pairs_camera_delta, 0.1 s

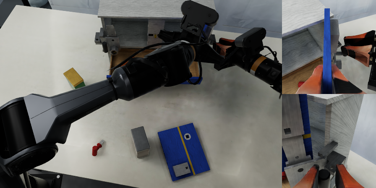R 246 -156 659, -52 -56 64, 84 -48 26, 24. L 149 -140 560, 44 -36 82, 85 47 -25, 8. Camera 704, 1 -47 -88

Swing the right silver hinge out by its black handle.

R: rotation rx=+0.0 ry=+0.1 rz=+0.0 grip=-1 | L: position x=+1 y=+3 z=+6 rotation rx=+0.7 ry=+0.2 rz=+0.2 grip=-8
